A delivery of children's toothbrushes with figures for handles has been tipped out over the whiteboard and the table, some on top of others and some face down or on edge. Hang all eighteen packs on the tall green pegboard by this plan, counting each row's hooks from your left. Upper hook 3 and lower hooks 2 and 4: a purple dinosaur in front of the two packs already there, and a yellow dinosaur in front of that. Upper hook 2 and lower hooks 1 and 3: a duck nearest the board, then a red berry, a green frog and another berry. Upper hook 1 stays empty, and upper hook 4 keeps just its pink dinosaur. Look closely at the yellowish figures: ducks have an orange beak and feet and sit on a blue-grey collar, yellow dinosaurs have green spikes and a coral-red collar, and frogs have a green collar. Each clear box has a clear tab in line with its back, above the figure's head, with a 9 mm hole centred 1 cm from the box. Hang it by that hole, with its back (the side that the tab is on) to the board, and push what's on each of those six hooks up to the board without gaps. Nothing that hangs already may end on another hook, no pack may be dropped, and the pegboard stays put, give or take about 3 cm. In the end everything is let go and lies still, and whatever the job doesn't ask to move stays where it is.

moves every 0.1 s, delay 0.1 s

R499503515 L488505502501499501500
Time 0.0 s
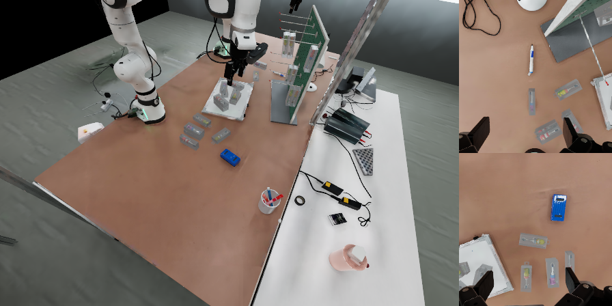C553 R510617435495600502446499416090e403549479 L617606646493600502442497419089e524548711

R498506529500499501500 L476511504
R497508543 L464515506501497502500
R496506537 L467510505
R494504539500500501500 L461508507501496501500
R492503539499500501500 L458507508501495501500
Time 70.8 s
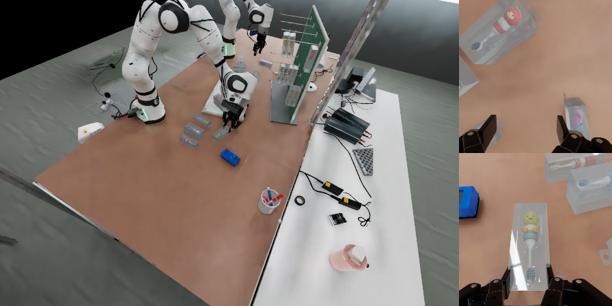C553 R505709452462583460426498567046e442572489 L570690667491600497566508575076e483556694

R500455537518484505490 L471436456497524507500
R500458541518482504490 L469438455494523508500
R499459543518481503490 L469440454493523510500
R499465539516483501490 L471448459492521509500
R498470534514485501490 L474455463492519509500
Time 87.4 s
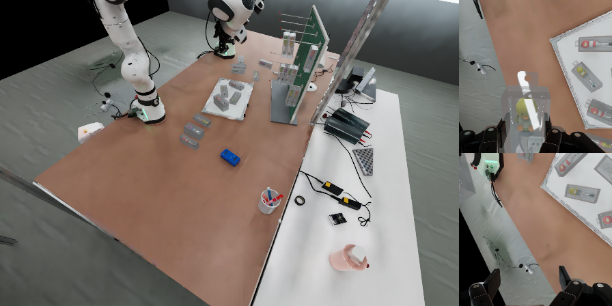C553 R485617526464573558525567430077e394547485 L509614585452587507567542439046e523551697

R490526470490507502500 L511516504500507485490
R490530465489508502500 L513518505500508483490
R492524473491507501500 L510515504500507487490
R492525471491507501500 L510515504500507486490
R491526469490507501500 L512516504500508485490
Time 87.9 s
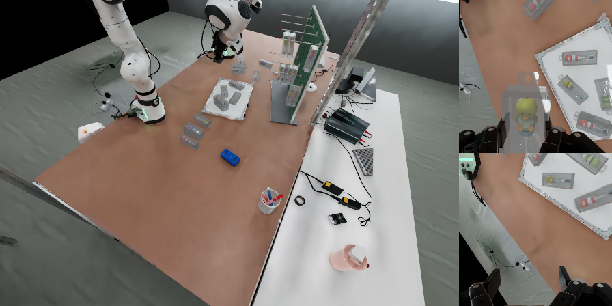C553 R482626514463576553516562423077e393547484 L513619587467594510569532435046e520551698

R490529465489508501500 L514517505500509483490
R492523472491507500500 L510513504500508487490
R491524471491507500500 L511513504501508487490
R491525469490507500500 L513514504501509486490
R490528464488508500500 L514516504501510484490
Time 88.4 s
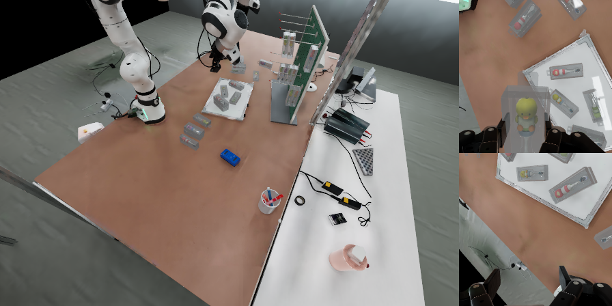C553 R479634503463579548508555417077e391547483 L516624589483598513568521430046e518550698

R492523472490507500500 L510514503501508487490
R491524471490507499500 L510514503501509487490
R491525468490507499500 L512514504501509486490
R490528463488508499500 L515515504501511484490
R492522471490507498500 L511512503501509487490
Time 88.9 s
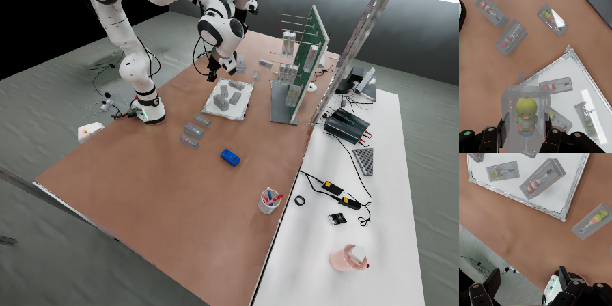C553 R475643491464583542500546411077e390547483 L521630590499599516565513425046e516550698

R492522470490507498500 L511512504501510487490
R492523468490508497500 L513513504501511486490
R491526464488509497500 L515514505502512485490
R492521471491507497500 L512511503501510488490
R491522470490508497500 L512511503502510488490
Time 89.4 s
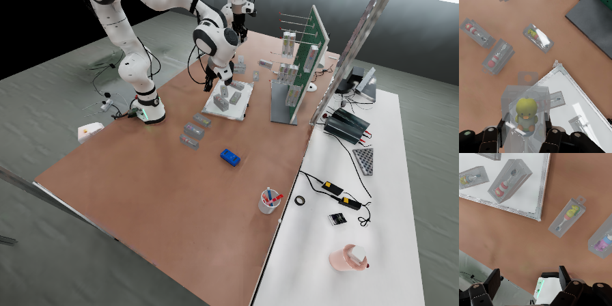C553 R472652479466587537492536407077e389547482 L525635592516597517558505419046e514550699

R491523468490508497500 L514512503502511487490
R491526463488509496500 L515514504502513485490
R492521471490507496500 L510511502501511488490
R492521470490508496500 L511511503501512488490
R492521468490509495500 L514510504501513487490
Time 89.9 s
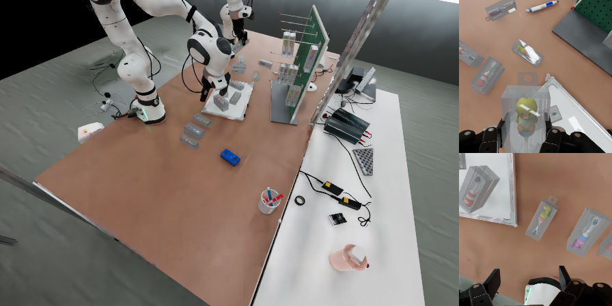C553 R469661467470590531483527405077e388547481 L529640594530594518550500414046e513550699

R491524462489510495500 L517511505502514485490
R492519470491508495500 L513509504501512487490
R492520469490508495500 L513509504501512487490
R492521468490509494500 L514510504501513487490
R492524463488510493500 L517511504502515486490
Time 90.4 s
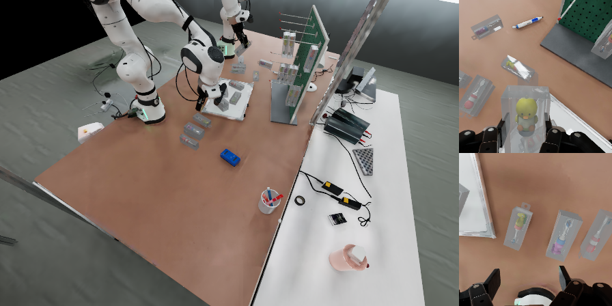C553 R466669455476594526473519406077e387547480 L535645597544589515540496408046e509549701

R493519471491508494500e492499505 L513508503501512488490
R492520470491509494500e493499504 L514508504501513488490
R493521468490509494500 L516508503501513487490
R493524463489510493500 L520509504501515485490e485499509
R495520471490508495500 L516507503501512488490
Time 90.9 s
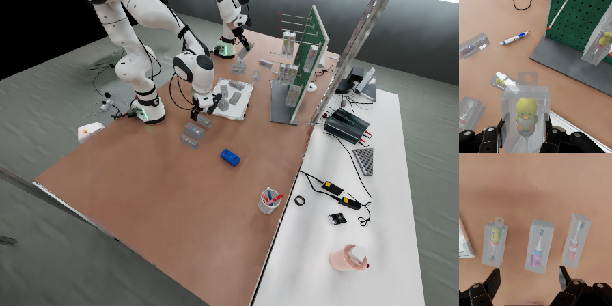C553 R463677443484597519463512408077e387547480 L541650599557582510527493404046e505549703

R495523470490509495500 L517508504500512488490
R495526467490510494500 L517508503500513488490
R495530462489511494500 L520509503500514486490
R495526469491509495500 L514506503499512488490
R495530470491509496500 L515507503499511487490
